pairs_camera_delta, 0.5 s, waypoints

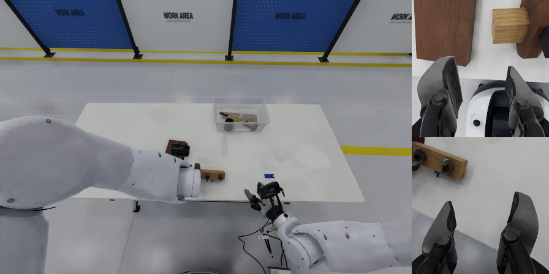R 186 208 701, -45 -46 76, 89 -27 36, 54. L -98 161 714, -12 14 98, 99 8 11, 45. Camera 808, -1 -56 -83

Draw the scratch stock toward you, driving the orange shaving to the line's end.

R: rotation rx=+0.0 ry=+0.0 rz=+0.0 grip=-1 | L: position x=-186 y=-10 z=-19 rotation rx=+0.1 ry=-0.2 rz=-0.1 grip=+1
